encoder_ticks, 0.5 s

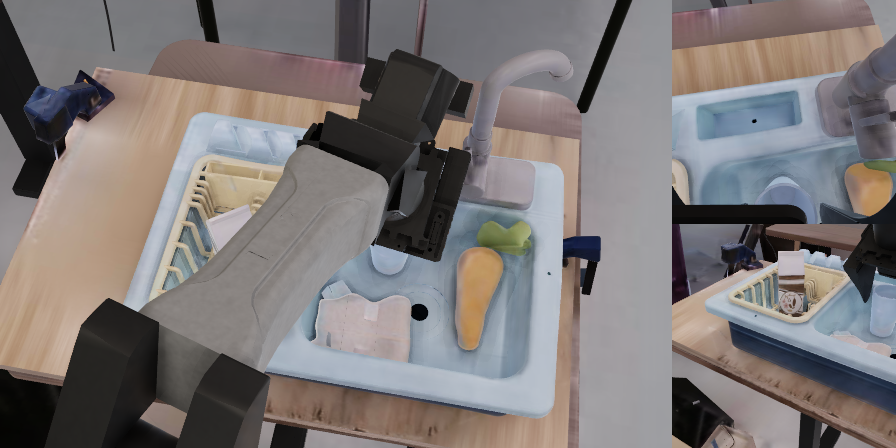R joints -16 107 86 -38 -2 -7, 419 -115 85, 51 -9 -86, -15 -99 2, 62. Camera 8 -143 786, 51 10 -85, 19 -98 0
1870,3267,3030,1612,2020,1973,62

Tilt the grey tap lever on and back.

1794,3140,2990,1700,1909,1862,44
